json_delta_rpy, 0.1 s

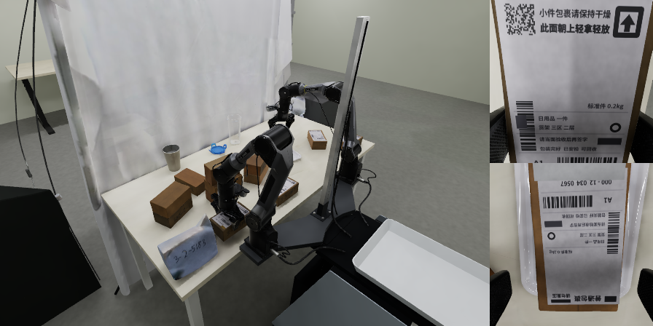R 391 -260 158, 9 2 -100, -17 -99 -3, 99. L 147 319 73, 1 1 -100, -100 0 -1, 84. Camera -414 759 815, 60 -57 -56, -69 -73 0

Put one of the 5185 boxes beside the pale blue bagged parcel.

{"right": {"position": {"x": 0.2, "y": -0.1, "z": 0.4}, "grip": 1.00}, "left": {"position": {"x": -0.1, "y": -0.5, "z": 0.5}, "grip": 0.69}}
